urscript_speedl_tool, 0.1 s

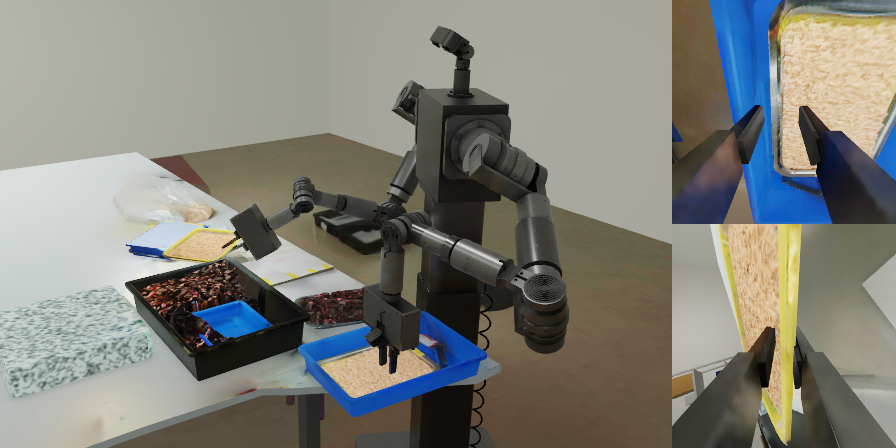R -336 791 1950, -81 54 21, 53 84 -14, 12. L 111 782 1269, -1 100 0, -50 -1 86, 29. Camera 863, 0 34 94, 100 0 0

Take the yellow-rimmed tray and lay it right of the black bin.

speedl(in_tool([-0.053, 0.097, 0.091, -0.19, -0.04, -0.02]), a=5) # right
rq_move(255) # right
speedl(in_tool([0.001, 0.005, 0.109, 0.00, 0.00, 0.00]), a=5) # left
rq_move(163) # left
